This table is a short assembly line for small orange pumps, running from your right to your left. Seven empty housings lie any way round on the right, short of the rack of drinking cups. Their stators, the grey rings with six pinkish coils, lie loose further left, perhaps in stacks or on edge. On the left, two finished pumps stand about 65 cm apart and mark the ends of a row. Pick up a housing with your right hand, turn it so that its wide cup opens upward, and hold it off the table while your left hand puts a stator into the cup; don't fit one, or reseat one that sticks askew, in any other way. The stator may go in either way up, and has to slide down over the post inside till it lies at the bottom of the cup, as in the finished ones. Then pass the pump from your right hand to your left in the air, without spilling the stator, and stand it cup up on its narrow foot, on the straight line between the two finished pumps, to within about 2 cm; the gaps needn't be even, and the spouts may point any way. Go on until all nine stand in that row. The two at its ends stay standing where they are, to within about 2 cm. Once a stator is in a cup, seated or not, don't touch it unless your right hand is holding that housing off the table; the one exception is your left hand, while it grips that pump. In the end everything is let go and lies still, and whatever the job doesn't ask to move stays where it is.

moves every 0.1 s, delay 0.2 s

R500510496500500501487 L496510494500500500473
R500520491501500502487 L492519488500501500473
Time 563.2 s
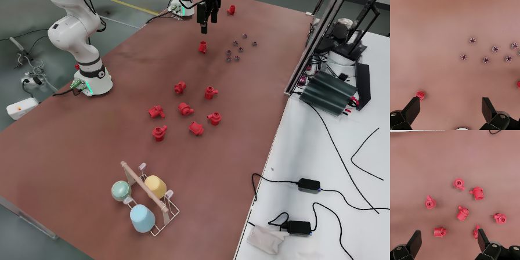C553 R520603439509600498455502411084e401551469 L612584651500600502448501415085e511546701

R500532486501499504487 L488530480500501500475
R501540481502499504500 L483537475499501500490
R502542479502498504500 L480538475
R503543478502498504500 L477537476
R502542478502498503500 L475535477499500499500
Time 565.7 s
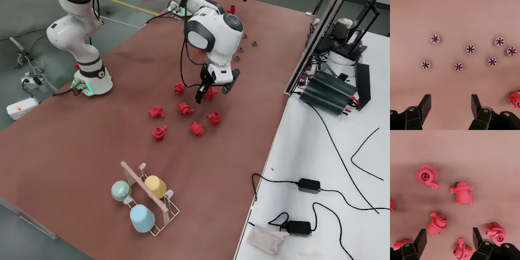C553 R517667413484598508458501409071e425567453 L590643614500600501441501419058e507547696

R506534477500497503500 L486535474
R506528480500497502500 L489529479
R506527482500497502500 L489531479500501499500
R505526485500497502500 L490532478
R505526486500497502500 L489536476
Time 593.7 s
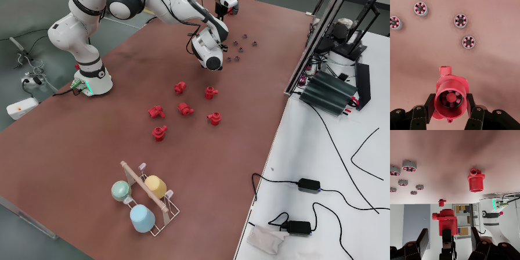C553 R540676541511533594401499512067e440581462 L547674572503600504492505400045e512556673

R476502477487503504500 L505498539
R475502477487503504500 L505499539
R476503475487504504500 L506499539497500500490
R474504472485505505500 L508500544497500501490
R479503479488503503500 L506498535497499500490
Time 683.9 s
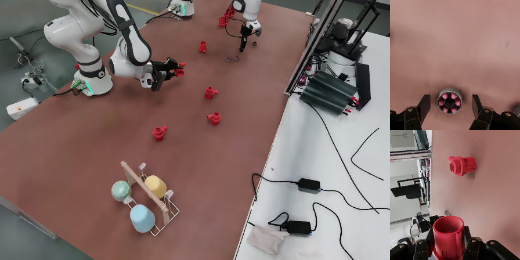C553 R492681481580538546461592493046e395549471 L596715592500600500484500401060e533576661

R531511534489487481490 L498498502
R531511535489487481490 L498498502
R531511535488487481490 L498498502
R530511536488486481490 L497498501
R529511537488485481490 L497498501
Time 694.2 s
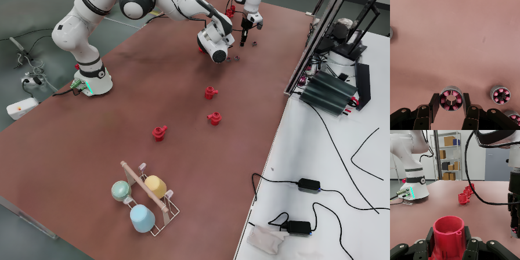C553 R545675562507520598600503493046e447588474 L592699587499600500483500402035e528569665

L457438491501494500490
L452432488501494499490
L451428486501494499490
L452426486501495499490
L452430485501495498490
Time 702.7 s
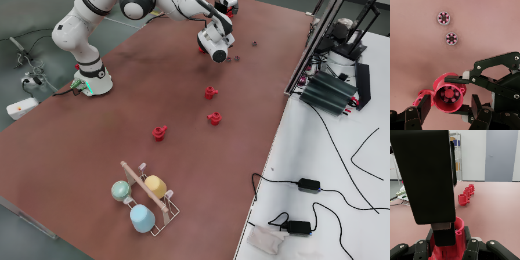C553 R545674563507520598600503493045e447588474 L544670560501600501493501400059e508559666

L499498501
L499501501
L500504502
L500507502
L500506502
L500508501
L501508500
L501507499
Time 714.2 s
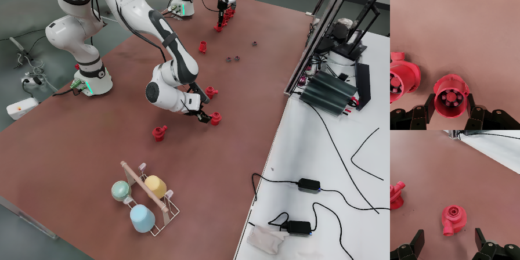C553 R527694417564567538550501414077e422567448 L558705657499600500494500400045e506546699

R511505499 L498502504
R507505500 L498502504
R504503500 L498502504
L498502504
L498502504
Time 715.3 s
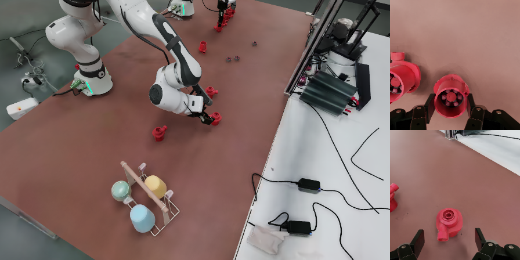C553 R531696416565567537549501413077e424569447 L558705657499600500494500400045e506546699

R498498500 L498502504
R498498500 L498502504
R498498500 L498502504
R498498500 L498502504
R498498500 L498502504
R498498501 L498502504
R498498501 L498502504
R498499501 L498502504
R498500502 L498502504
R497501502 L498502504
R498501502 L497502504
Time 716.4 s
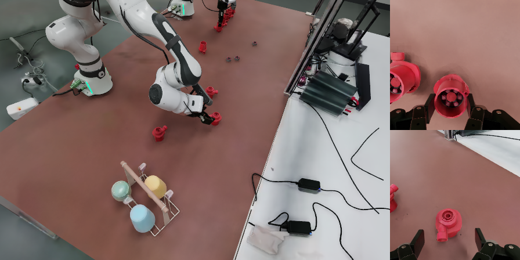C553 R531695416565567537548501413077e424569447 L558705657499600500494500400045e506546699

L497502504
L497502504
L497502504
L497502504
L497502504499501499515
L497502504499501499515
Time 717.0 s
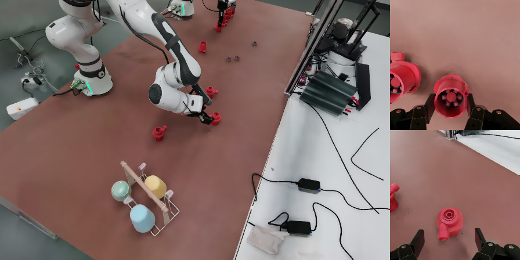C553 R530695416565567537548501413077e423569447 L558705657499600500494499400045e506546699

L497502504499501499515
L497502504500501500510
L497501504
L497501503
L498500501
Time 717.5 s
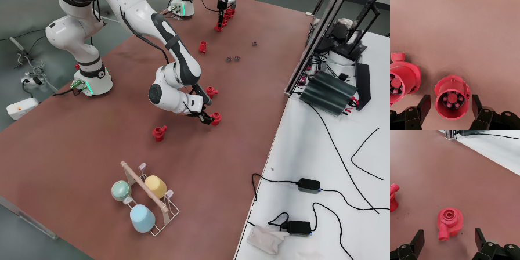C553 R530695416565567537548501413077e423569447 L558705657500600499493499400060e506546699

hold
hold
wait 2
R507508506 L499488500
R515517511501500500500 L500476500
R520524514 L501465490
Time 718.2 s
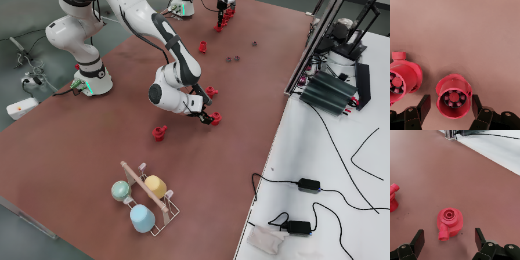C553 R530695416565567537549501413077e424569447 L558705658500600499493499400060e506546699

R524530513 L503455479
R525531507 L505454475
R525529502 L505463465
R524526499 L505474459
R523523498 L505484454502500498500
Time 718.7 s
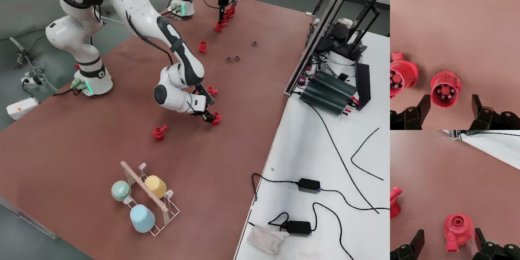C553 R534700423564566539549504413077e426571447 L558697653498600498491498400060e501544704

R520519497 L505490463
R518517497 L507496461
R516516496 L509501459503499500500
R515515496 L510503453503499501500
R514514496 L509504460504498501500
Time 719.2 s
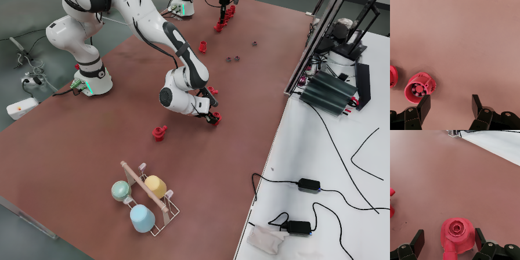C553 R538704425564566539549504413077e430575447 L559690639500600496489496401060e500544703

R512513496 L508504457503498501500
R511512495 L508504454503498501500
R510512495 L508502449503498501500
R510511494 L507502457503498501500
R510511495 L508502456503498501500
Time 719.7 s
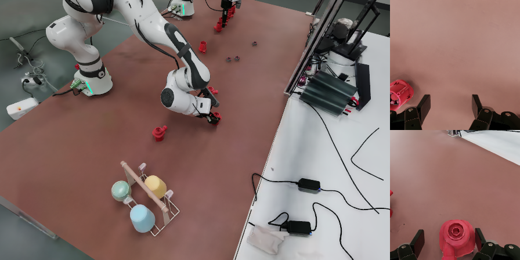C553 R539705425564566539549504413077e431576446 L561690625500600497487497401060e505546694

R508511496 L508503455503498501500
R506509497 L509502450502498501500
R503505498 L508502458502498500500
R501501498 L508503456502498500500
R499497498 L508503455503498500500
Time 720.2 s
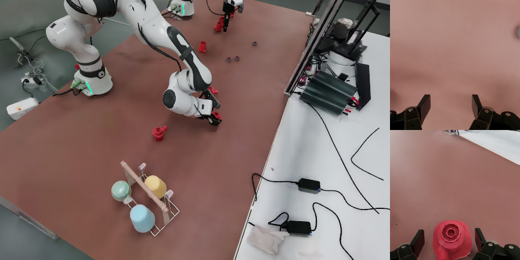C553 R541708424565566538549502413077e433579446 L563690609500600497486497401060e509550686

R498496499 L509502450503498500500
R498496500 L509502458503498500500
R498497501 L510503456503498500500
R498497502 L511503455503498500500
R498497502 L512502451503498499500
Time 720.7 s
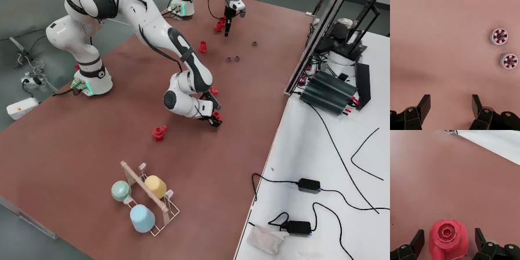C553 R542709423565566537548502412077e434579446 L564690594499600497485497401060e512554677

R498497502 L511502459503498499500
R498497502501500501460 L511503457503498499500
R498497501501500501460 L512504456504498499500
R497497501501500501460 L513503453504498498500
R497498502501500501460 L512503463503498498500
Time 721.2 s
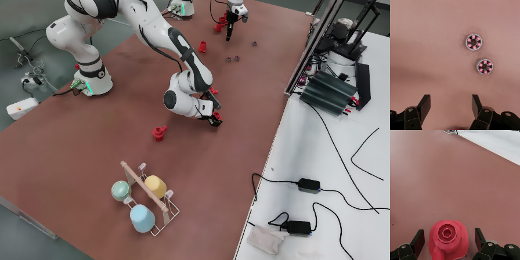C553 R542708424565566537548501413069e434579446 L565690580498600497484496401060e516560669

R497499503501500501460 L512506466503498498500
R497500503502500501460 L512509471503498498500
R498500502501500501460 L513509473503498498500
R498499501 L512508475503498498500
L511506481503497498500
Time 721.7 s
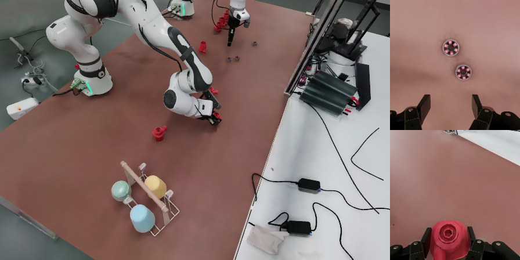C553 R542708424565567537548502412056e434579446 L567691567498600497483497402060e518567661

L510508487503497498500
L509508492503497498500
L509509495503497498500
L508510496503497498500
L508510496503497497500
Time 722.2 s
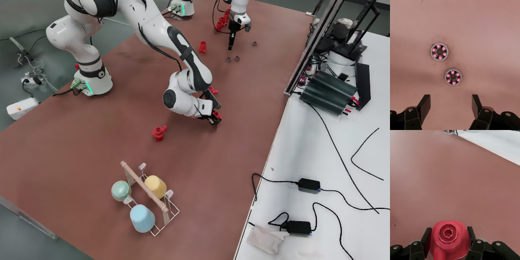C553 R541707424565567537548502412056e433579446 L568694562498600497482497402060e520571657

L508510495503497497500
L508508495502497497500
L509505495502497497500
L509502495502497497500
L510501496502497497500
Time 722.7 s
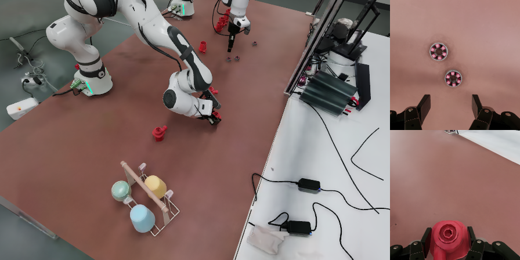C553 R541708424564567537548502413056e433579446 L567698562497600498482498402060e521573656

L509500496502497497500
L509501497502497497500
L507501497501498498500
L504501498
L502501500
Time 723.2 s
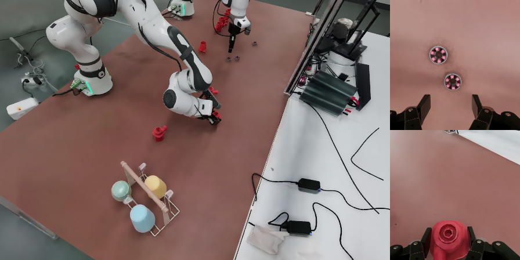C553 R541708424564567537548502413056e433579446 L569698561500600499483499401060e521574655

L502500501
L501499502
hold
hold
L498499501
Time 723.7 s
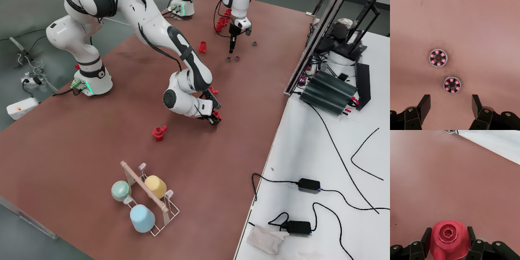C553 R541708424564567537548502413056e433579446 L570698561500600499484499401060e522575655

L498499501
hold
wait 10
R501489500 L500510501
R501478500 L500521501
R500464503505500505490 L500531501
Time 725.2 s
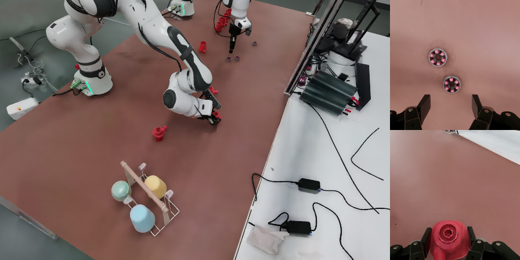C553 R541708424564567537548503413056e433578446 L570698560500600499484499401060e522575655

R499452505509500510490 L501539498
R499459504508501509490 L503533495
R499460510510501511490 L504531494
R498464519512501514490 L504527493
R496469530515500518490 L505523492
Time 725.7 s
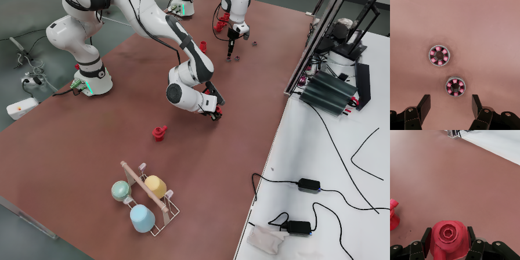C553 R541696425558569544548514413056e430574448 L569707563499600501484501401060e523578653

R498471536516500520490 L505520492
R499475540516500520490 L505515491
R499478542516500520490 L505511491
R499481543516500520490 L505508491
R498483543516500520490 L505507491
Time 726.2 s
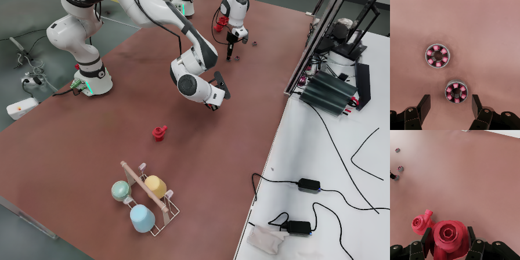C553 R537686437540570559541543420056e428571450 L568712563499600501484501401060e524580652

R499484542516500520490 L505507491
R501486542516500520490 L505507491
R503488542516500520490 L505507491
R504489543516499520490 L504506493
R505490544517499520490 L503504495500500500460
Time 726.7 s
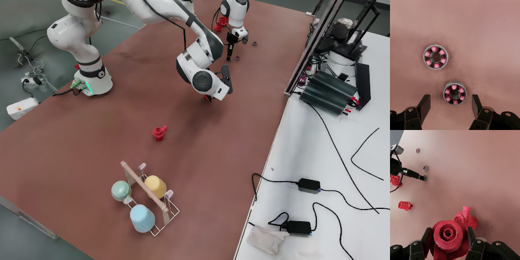C553 R532678454522564574524570433056e429572452 L569713562499600500484500401060e524581651

R505489544517499519490 L503501498501500500460
R506489544517499519490 L502499500501500500460
R506488545518500519490 L501498502501500500460
R507486546519501519490 L499498503501500500465
R509484547520501518490 L498498503501500500465
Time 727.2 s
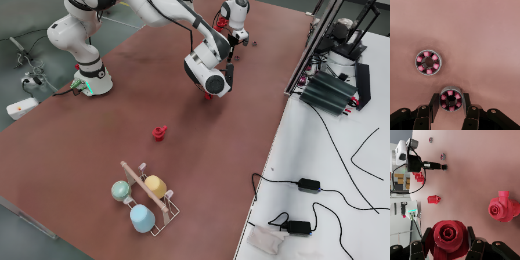C553 R528672470504551586502586449056e433576451 L570715560500600499484499401035e525584650

R510482547520502518490 L498498503501500500465
R510482547520502518490 L499498502
R510481547521502518490 L499486502
R509481547521503518490 L499475502
R509482543520503517490 L497461502
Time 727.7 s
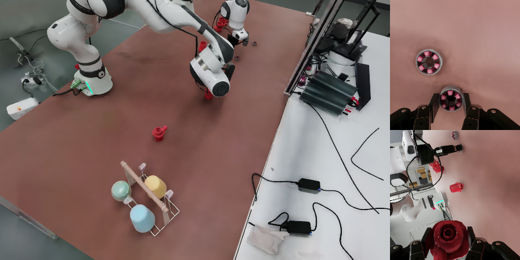C553 R524667486492531595477592468056e437581450 L570715560500600500484500401035e524583650

R509484539518503516490 L494449502500501500490
R509486534516503513490 L492447503
R508486532515503512490 L487446504
R508486531515504512490 L483448506500502500490
R507485532515504512490 L480450507
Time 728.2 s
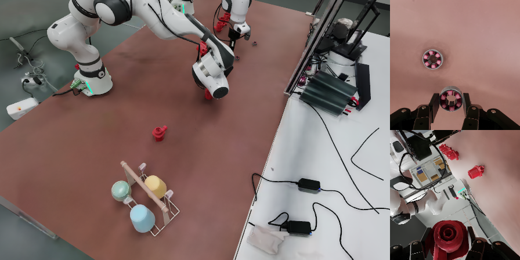C553 R523662501487509599455588486056e441586450 L570702559500600500483500401035e522578653

R507488525512504509490 L482463508
R507489525512504509490 L480463509500502501490
R507488526512504510490 L479462510
R507486529514504512490 L476457509499502501490
R507489524512504509490 L479464508
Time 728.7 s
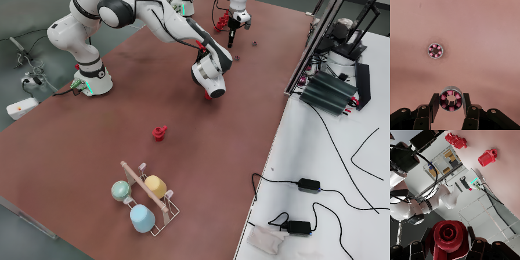C553 R522658510487495599442582497056e442587451 L565686558500600501481501402035e518571657

R507490525512504509490 L478462509
R507489526512504510490 L477461509500501500490
R507488529514504512490 L475457509500502500490
R508490524511504509490 L478465508
R507491525512504510490 L478462507
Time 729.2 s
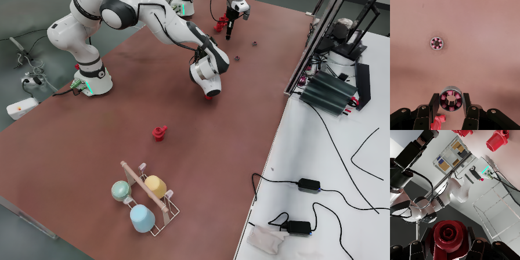C553 R520654518489482598431572506056e443588452 L560673558500600500478500402035e515565662

R507490526512505511490 L479461507499500500490
R507488529513505513490 L477457507499501500490
R507491524511504510490 L481465506
R506491525511504510490 L480463505
R507491525512504511490 L480461504500500500490
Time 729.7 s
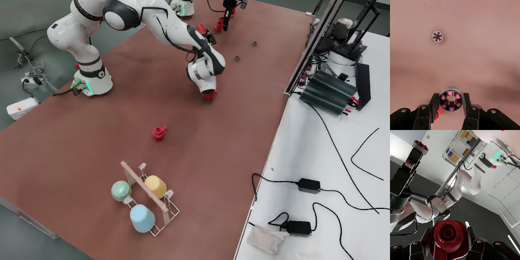C553 R519651527493469595422561514056e443589453 L554659558500600500475500403035e511560666

R507489528513505513490 L478457502
R507492523511504511490 L482464501
R507493524511504511490 L482462500499501500490
R507492525511504512490 L481460500
R507491527512505514490 L479456500
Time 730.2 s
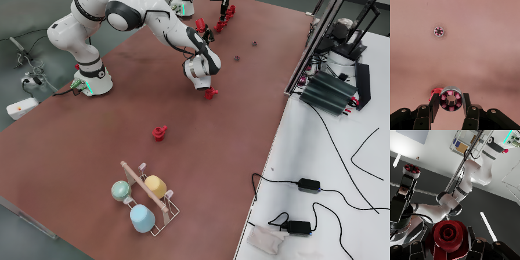C553 R517647535497458591414548520056e444589454 L548646559500600501473501404035e508557670

R507493523510505511490 L482464500499501500490
R506494524510505511490 L479463500
R507494525511505512490 L476463500499501500490
R507492527512505514490 L472460499
R507495523510504512490 L477468499
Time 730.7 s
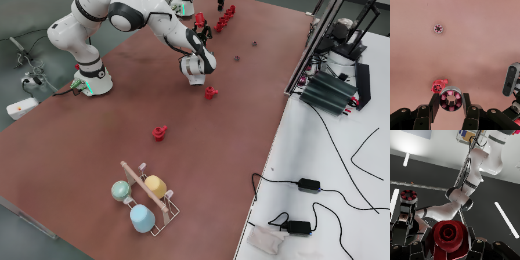C553 R516644543504448585409533525056e445590456 L542632559500600501471500404035e506555673

R506496525510504513490 L470473498499501500490
R507495526511504514490 L465478499
R508494526511505515490 L461481499500501500490
R507496525510505514490 L460486499
R507498522508505512490 L464491499499501499490
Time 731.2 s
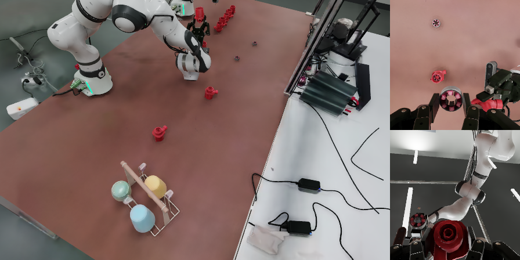C553 R515640551512439578405516527056e446591457 L532622558499600501469500405035e503554674

R507501517506504510490 L471495499
R509502514505504509490 L476497501
R510503510503504507490 L483498502
R511504507502505506490 L486499503
R511505505501505504490 L487499504
